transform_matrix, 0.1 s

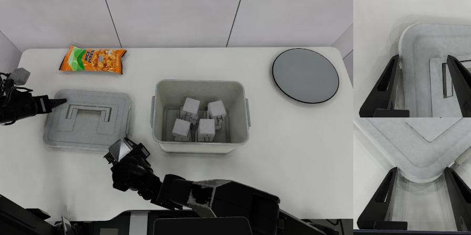R 250 198 24, 67 61 -44, 68 -73 3, 57. L 393 405 49, 58 -38 -72, -12 -92 38, 59. Camera 77 27 673, 38 0 -92, 0 -100 0
right matrix: 0.301 0.682 0.666 0.250 0.317 -0.730 0.605 0.198 0.899 0.029 -0.436 0.024; gripper: 0.057
left matrix: 0.804 -0.121 0.582 0.393 0.136 -0.915 -0.379 0.405 0.579 0.384 -0.720 0.049; gripper: 0.059

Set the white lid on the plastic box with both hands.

right matrix: 0.300 0.682 0.666 0.250 0.288 -0.731 0.619 0.201 0.909 0.006 -0.416 0.044; gripper: 0.056
left matrix: 0.817 -0.130 0.561 0.389 0.132 -0.906 -0.402 0.398 0.561 0.403 -0.723 0.059; gripper: 0.058
